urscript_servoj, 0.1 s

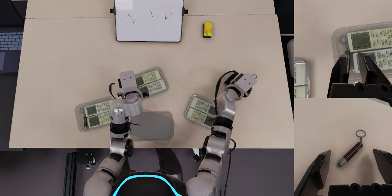R joints -49 -31 -11 54 37 19 -28, 389 -400 21, 59 -65 -48, -74 -67 0, 65. L joints -54 -8 11 4 -71 78 90, 358 51 73, 56 7 -82, 19 -98 5, 18. Camera 153 -13 846, 21 1 -98, -2 -100 -2
servoj([-0.8556, -0.5396, -0.1987, 0.9475, 0.6457, 0.3376, -0.4970]) # right
rq_move(62) # right
servoj([-0.9450, -0.1381, 0.1974, 0.0700, -1.2456, 1.3590, 1.5653]) # left
rq_move(201) # left

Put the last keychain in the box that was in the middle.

servoj([-0.8729, -0.5376, -0.1905, 1.0002, 0.6352, 0.3066, -0.4782]) # right
rq_move(59) # right
rq_move(203) # left
